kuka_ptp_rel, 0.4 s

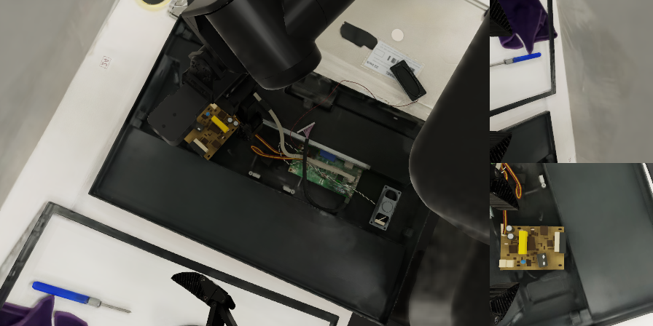R joints -36 -30 71 -111 -6 85 32, 319 -83 56, 3 11 -99, 96 -28 0, 86. L joints 57 12 3 -144 6 26 -1, 272 226 190, 81 -12 -57, -16 -99 -3, 105. Camera 178 127 980, 8 -16 -98, -91 -42 0

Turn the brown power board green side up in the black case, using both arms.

R: PTP_REL {A1 -3.44, A2 7.58, A3 4.47, A4 10.22, A5 0.46, A6 3.61, A7 0.54}
R: GRIP(84.2)
